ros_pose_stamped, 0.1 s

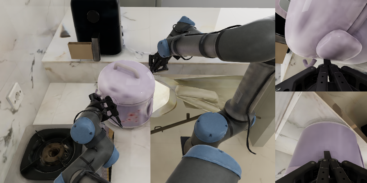R 231 -646 5, 55 36 -76, -65 75 -12, 0. L 451 -451 10, -4 -86 -51, -43 47 -77, 1. Camera 279 197 761, 1 -69 -73, -100 -2 0
right_pose: {position: {x: 0.2305, y: -0.6460, z: 0.0046}, orientation: {x: -0.347, y: 0.871, z: 0.069, w: 0.341}}
right_gripper: {position: 0.0001}
left_pose: {position: {x: 0.4513, y: -0.4509, z: 0.0104}, orientation: {x: 0.181, y: -0.849, z: 0.481, w: 0.126}}
left_gripper: {position: 0.0009}

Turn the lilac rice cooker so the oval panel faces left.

right_pose: {position: {x: 0.2267, y: -0.6371, z: 0.0069}, orientation: {x: -0.316, y: 0.879, z: 0.056, w: 0.352}}
right_gripper: {position: 0.0004}
left_pose: {position: {x: 0.4511, y: -0.4634, z: 0.0138}, orientation: {x: 0.136, y: -0.850, z: 0.489, w: 0.144}}
left_gripper: {position: 0.0000}
